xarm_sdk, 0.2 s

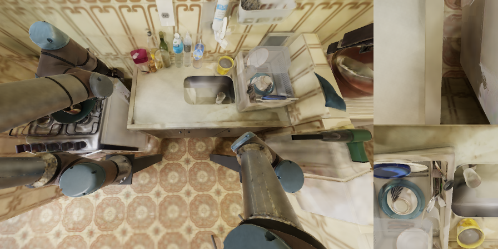R 369 -446 626, 46 -1 -89, 0 100 -1, 88. L 508 407 320, 25 1 -97, -1 100 0, 82. Camera 101 -1 857, 24 -1 -97, -1 -100 1
right.set_servo_cartesian([368.9, -446.2, 626.0, -179.5, 27.7, -179.7])
right.set_gripper_position(849)
left.set_servo_cartesian([508.4, 407.1, 319.8, 179.7, 14.7, -179.3])
left.set_gripper_position(794)

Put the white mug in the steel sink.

right.set_gripper_position(850)
left.set_servo_cartesian([503.7, 521.5, 339.4, 179.7, 15.1, -179.3])
left.set_gripper_position(846)
